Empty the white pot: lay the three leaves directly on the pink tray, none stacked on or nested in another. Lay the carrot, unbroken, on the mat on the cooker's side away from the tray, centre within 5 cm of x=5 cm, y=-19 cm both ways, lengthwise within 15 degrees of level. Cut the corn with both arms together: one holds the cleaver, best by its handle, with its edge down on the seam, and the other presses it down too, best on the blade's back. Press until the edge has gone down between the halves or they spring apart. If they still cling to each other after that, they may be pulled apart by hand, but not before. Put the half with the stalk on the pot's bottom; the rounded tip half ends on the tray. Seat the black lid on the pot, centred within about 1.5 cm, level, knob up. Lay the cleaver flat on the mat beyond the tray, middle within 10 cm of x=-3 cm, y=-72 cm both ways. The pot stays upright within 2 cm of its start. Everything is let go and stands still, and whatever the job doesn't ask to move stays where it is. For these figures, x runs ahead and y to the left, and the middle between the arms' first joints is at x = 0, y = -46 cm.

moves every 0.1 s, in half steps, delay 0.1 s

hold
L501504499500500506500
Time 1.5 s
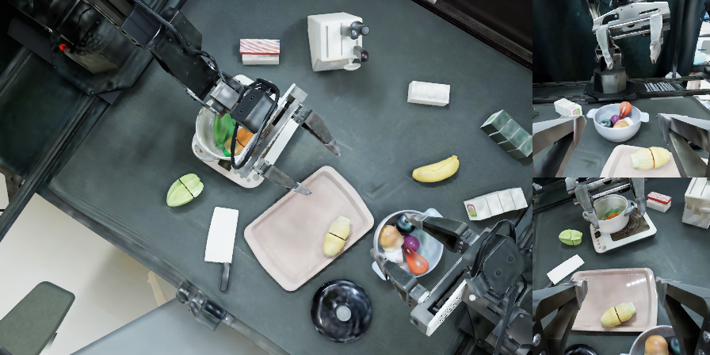C584 R541632245437554556426481436065 L521637266579507439562497579066

L504510496499500511500
L507514493498498515500
L510510491498498518500
L513510485496498522500
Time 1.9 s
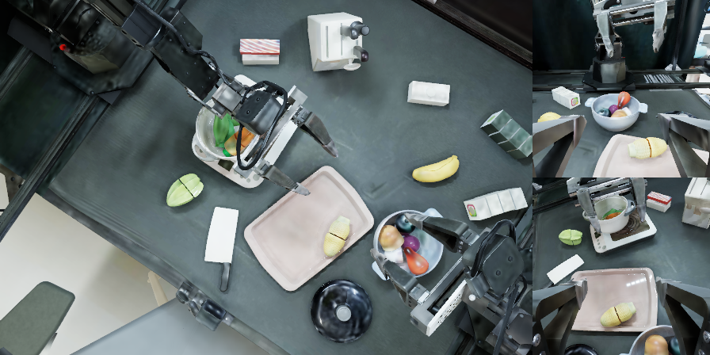C584 R541632245437554556426481436065 L521641266578515440561503579066

L513514485496496528500
L512516484496494531500
L512516484496494534500
L509516483495492537500
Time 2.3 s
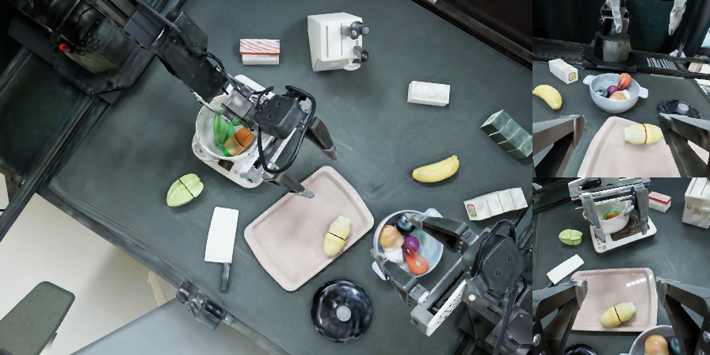C584 R541632245437554556426481436065 L523647265576531442555518582066

L508518488495490539500
L505520490498486542500
L500516492499484544500
L497514494499482544500
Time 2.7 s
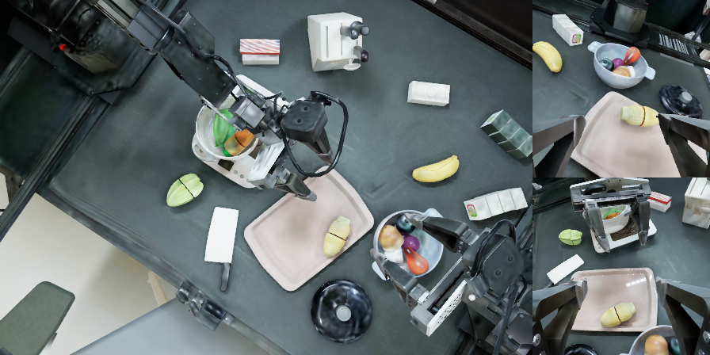C584 R541632245437554556426481436065 L523653265569551449540532586066

L493510498499478544500
L490506504501476543500
L486502505504474543500
L484496509502472541500
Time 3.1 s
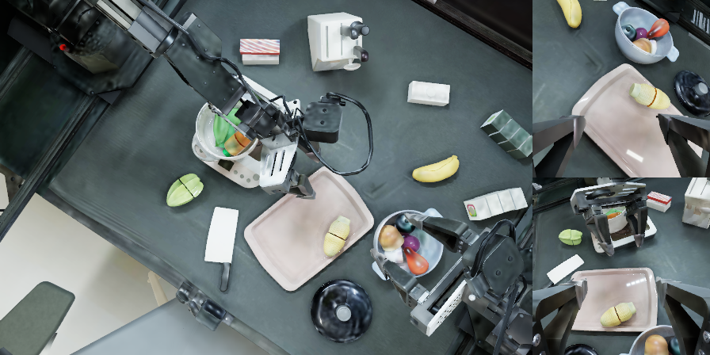C584 R541632245437554556426481436065 L520658267559570460514540591066

L480490513505470538500
L477486516505468538500
L474482519508468536500
L472476520508466533500
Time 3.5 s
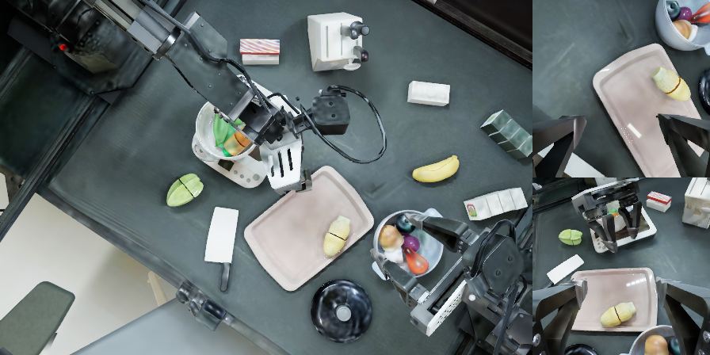C584 R541632245438554556426481436065 L515659271545586475484535592066

L472472520510466532500
L471468521511468527500
L471464521510470523500
L472464520510470520500
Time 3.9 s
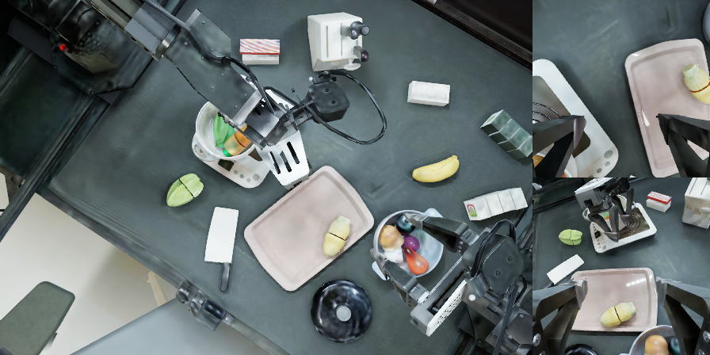C584 R541632245437554556426481436065 L508657277530595490458523588066

L475462520511472517500
L478460517511474515500
L479462516509478513500
L484462512508482509500
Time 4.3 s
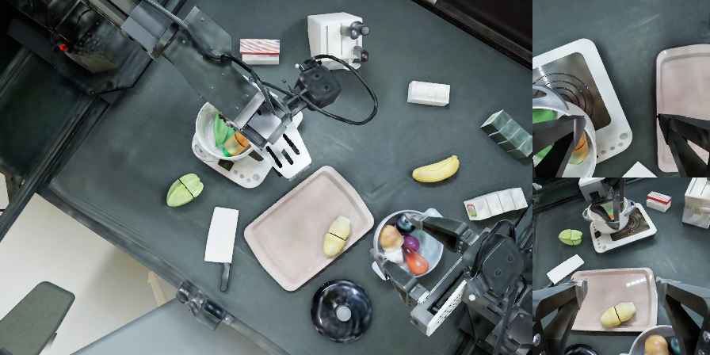C584 R541632245438554556426481436065 L503654281519598502441510580066

L487468509507484507500
L491470505504488504500
L497476500503494500500
L503480497
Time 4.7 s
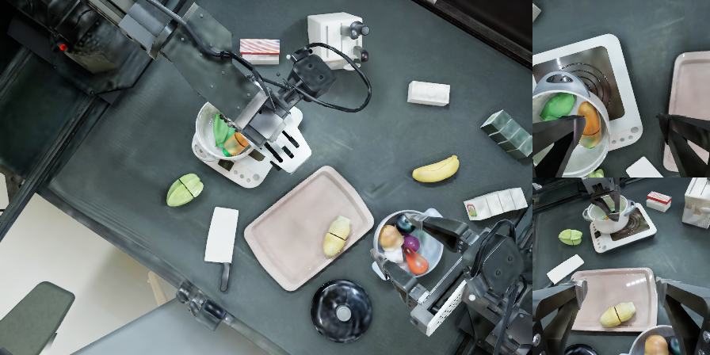C584 R541632245438554556426481436065 L500651283513599507434504575066

L505482493
L506482495
L507482493
L504486496
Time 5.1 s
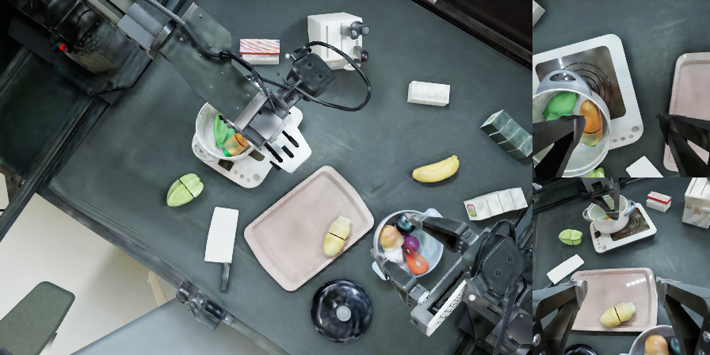C584 R541632245438554556426481436065 L501650283514599508434504575066

L503490497
L501492499
L501494499
hold
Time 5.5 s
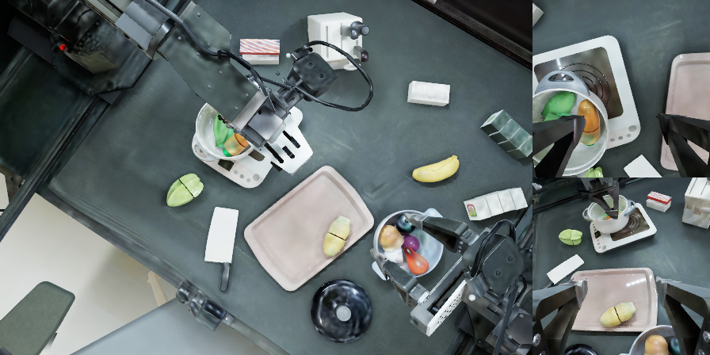C584 R541632245438554556426481436065 L501649283515599507434505575066

hold
hold
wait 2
L479508503486498497471
L459514508473498494471
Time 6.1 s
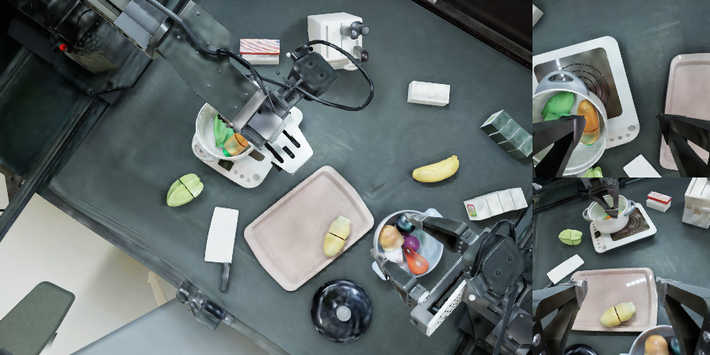C584 R541632245438554556426481436065 L501649282516599505434508575055

L440522514464498493483
L434528520462496494500
L444536519466496496500
L453544516472498499500
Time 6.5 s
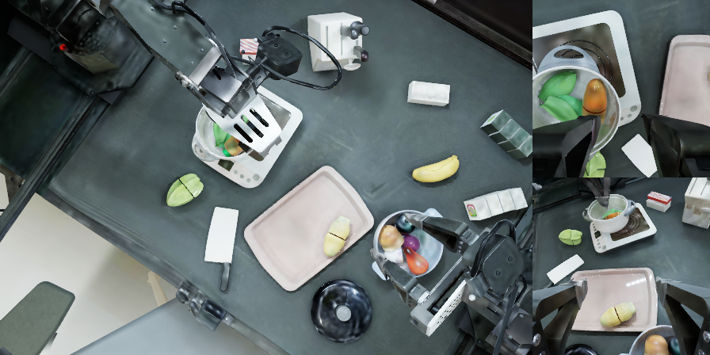C584 R541632245438554556426481436065 L491650284523596482434528570038

L473554511484498501500
L485562508494496503500
L493548504
L493550504503500506500
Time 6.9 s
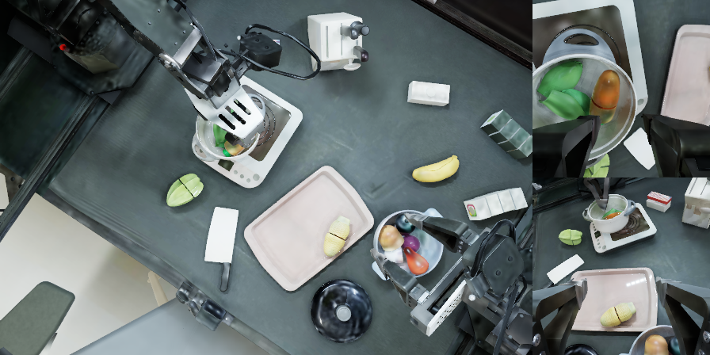C584 R541632245438554556426481436065 L488656284525593475435536567038

L493552504504500507500
L493552504504500507500
L491548505503502506500
L491544505503502506500
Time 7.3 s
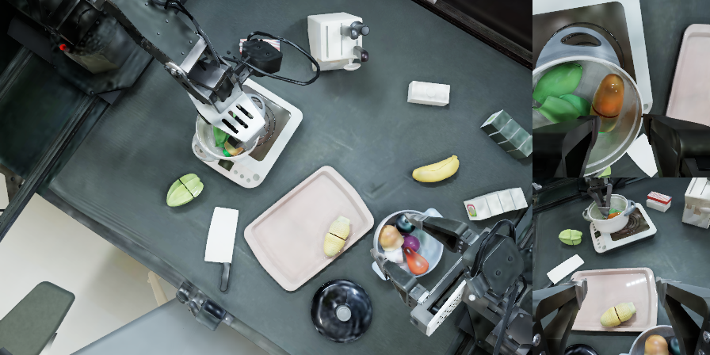C584 R541632245438554556426481436065 L489660284525593474435536567038

L491542508503500506500
L491542508504500507500
L491542508504500507500
L491540508505500506500
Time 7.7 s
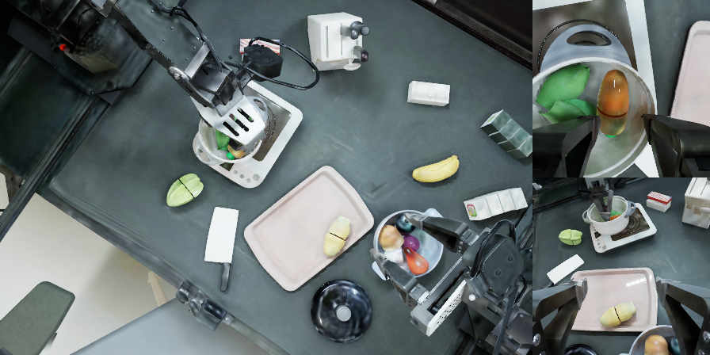C584 R541632245438554556426481436065 L489663283524593474435535567038

L490534509505500506500
L490528509503498506500
L490526509503498506500
L488524508503500506500
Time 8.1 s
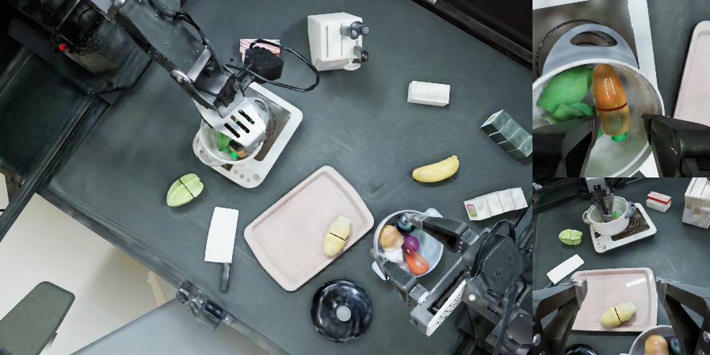C584 R541632245438554556426481436065 L489665283525593475435536567038

L490524509504500507486
L490524509504500507486
L493518507504500504492
L494514508
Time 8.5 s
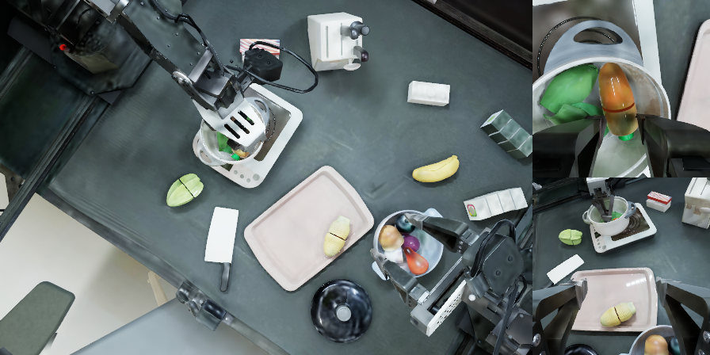C584 R541632245438554556426481436065 L488666283524594475434534567027

L494514508
L494512505
L495510507
L495510507
L494512505
L494512505
L494512505
L493514507
L493512507
L494512505
L495506507507494505504
L498502507511488503500
L501496507515486502507
L506490503515488502505
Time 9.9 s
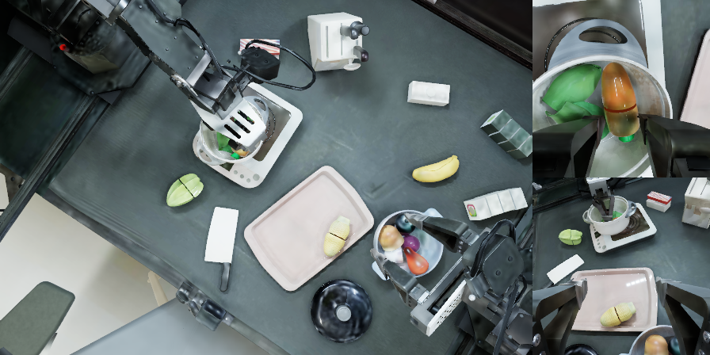C584 R541632245438554556426481436065 L488666285523595481429530564032

L507490499510494499500
L507492496
L509498495501498499500
L510504493503498500500
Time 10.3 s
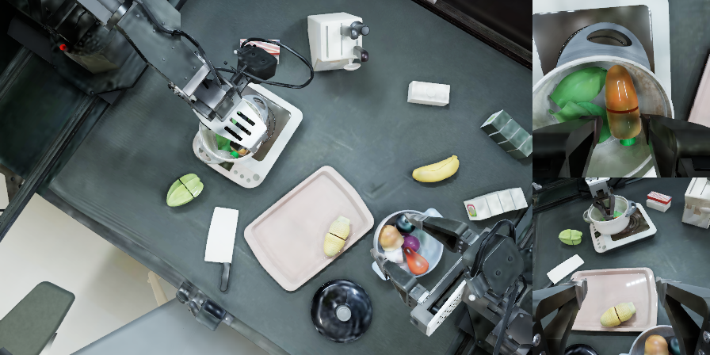C584 R541632245438554556426481436065 L488666286523596487427526563035

L509502492
L507504493503498500500
L507508496503496500500
L506506495
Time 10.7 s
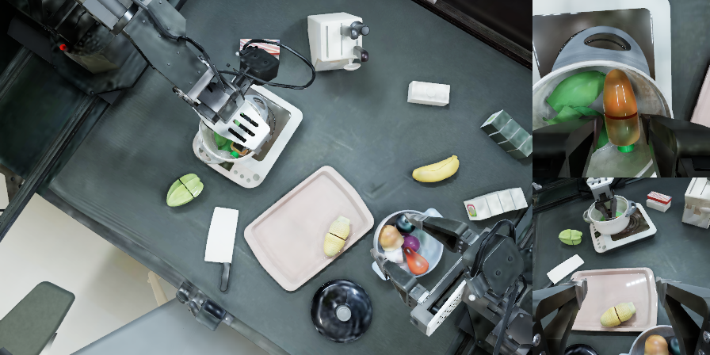C584 R541632245438554556426481436065 L489668286523597489425525561035

L506508495501498499500
L506512495504498499500
L506510497
L504508496
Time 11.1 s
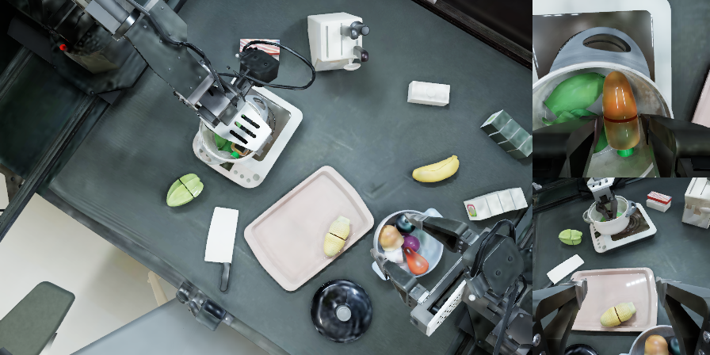C584 R541632245438554556426481436065 L490668286524597491425525561034

L502508496
L502508496
L500508497
L502502496500500500490
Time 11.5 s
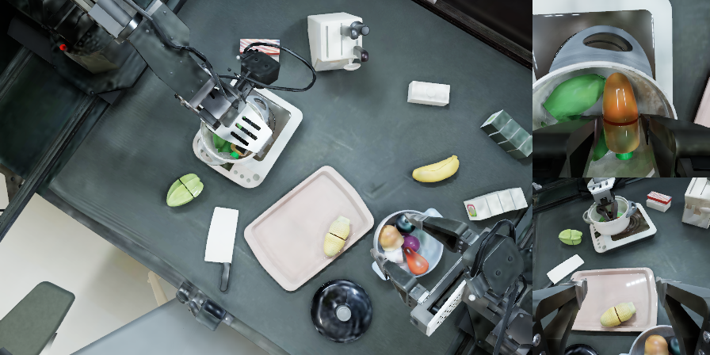C584 R541632245438554556426481436065 L490669286524597491425524561034

L501504499500500500490
L500500497500500500493
L500502497500500500493
L501502499500500500493
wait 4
L497486500
L493470501
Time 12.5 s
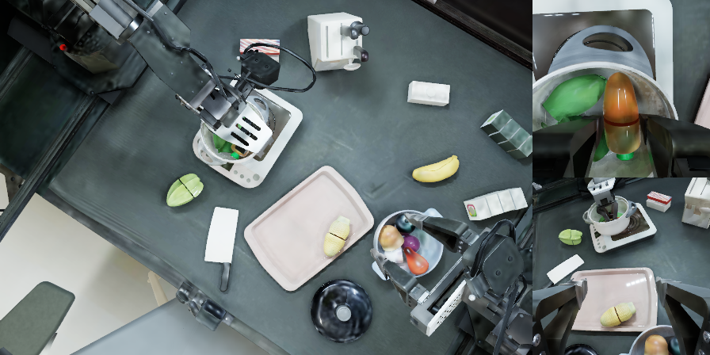C584 R541632245438554556426481436065 L490669286524597491424524561031

L489444502
L487422501497500500504
L484408501
L483404502497502497490
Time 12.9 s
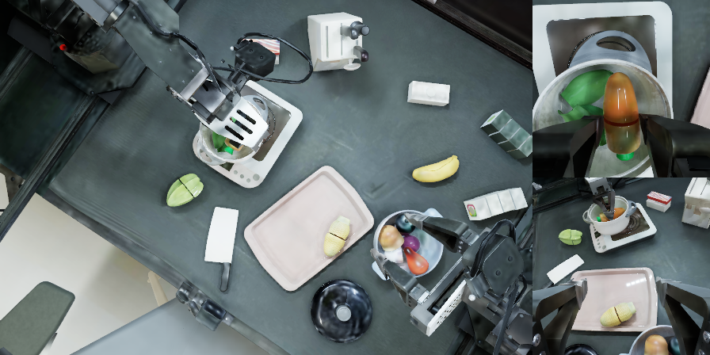C584 R541632245438554556426481436065 L487660287522597493423522560031

L477424516497502500490
L473442530499502501504
L467466549498500504500
L462484565500500508500
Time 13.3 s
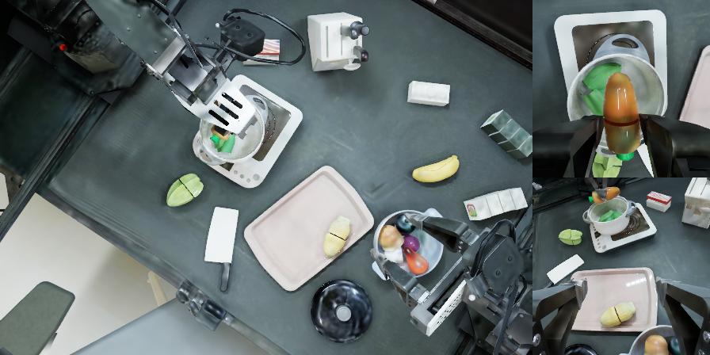C584 R541632245438554556426481436065 L482650292520598492424521562031

L460496569501498510500
L458500570502498511500
L457500572502498511500
L456502573502498511500
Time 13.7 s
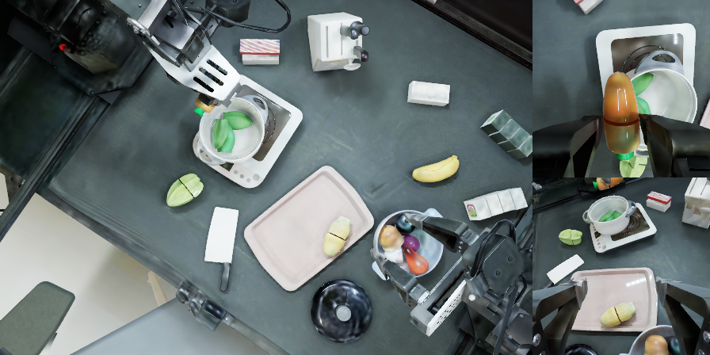C584 R541632245438554556426481436065 L475649304514599493423515562031

L457516572502498511500
L459530567502498511500
L469554550502498509500
L481570533503498506490
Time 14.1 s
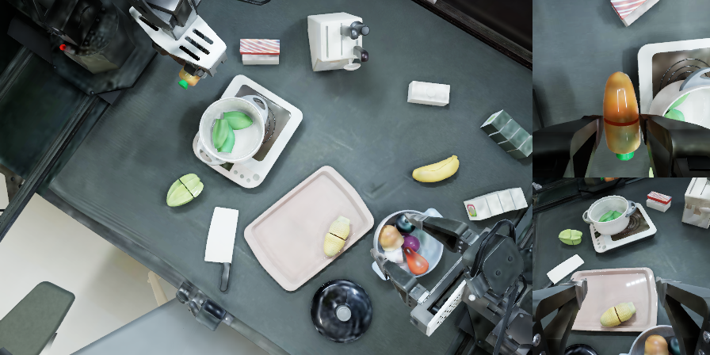C584 R541632245438554556426481436065 L468654315508600495421510561031

L489560518
L494560511500500503504
L497562508
L498560507
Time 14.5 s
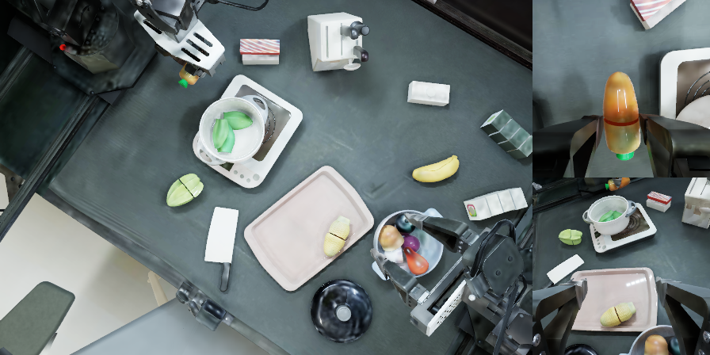C584 R541632245438554556426481436065 L467664317508600495422509561031

L497550506
L497540506
L496534504501500501490
L496530504
